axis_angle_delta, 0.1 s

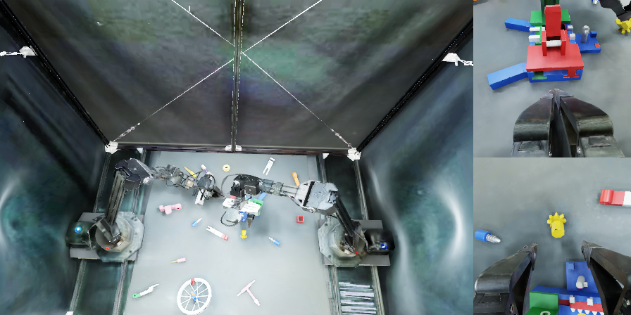R 58 -50 63, -60 -9 -80, 26 92 -30, 47. L 190 43 15, -25 -89 -37, -96 28 -1, 0. Camera -202 5 1269, 43 -2 -90, 2 -100 3

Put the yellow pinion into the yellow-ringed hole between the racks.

right position: -0.7 -0.2 -1.2; rotation: 0.26 0.00 0.96 1.5; gripper: 4.8
left position: 0.0 0.0 0.0
